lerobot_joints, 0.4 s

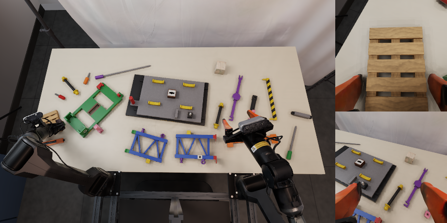R joints 17 35 -35 1 34 -1, 220 -227 290, 84 24 -49, 30 -95 4, 91. L joints 67 114 -51 -64 15 95, 254 606 17, 44 23 -87, 42 -91 -2, 91. Camera 2 -3 980, 33 3 -94, 2 -100 -3
{"right_j1.pos": 17.4, "right_j2.pos": 34.8, "right_j3.pos": -34.6, "right_j4.pos": 1.4, "right_j5.pos": 34.3, "right_j6.pos": -1.2, "right_grip.pos": 91, "left_j1.pos": 66.7, "left_j2.pos": 114.2, "left_j3.pos": -51.4, "left_j4.pos": -64.2, "left_j5.pos": 15.4, "left_j6.pos": 94.6, "left_grip.pos": 91}

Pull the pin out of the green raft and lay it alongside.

{"right_j1.pos": 17.4, "right_j2.pos": 34.8, "right_j3.pos": -34.6, "right_j4.pos": 1.4, "right_j5.pos": 34.3, "right_j6.pos": -1.2, "right_grip.pos": 91, "left_j1.pos": 67.3, "left_j2.pos": 111.4, "left_j3.pos": -50.5, "left_j4.pos": -58.6, "left_j5.pos": 17.5, "left_j6.pos": 89.4, "left_grip.pos": 92}
